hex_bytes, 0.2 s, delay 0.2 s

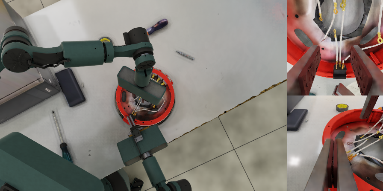R -47 885 46, -39 42 82, 90 -1 44, 0. L -16 880 128, -7 98 -18, 88 -2 -48, 30. Camera 986, 0 99 15, 100 0 0

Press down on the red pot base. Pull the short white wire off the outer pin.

7FD7F6802800800800FFF8007FA80C800800800B1A
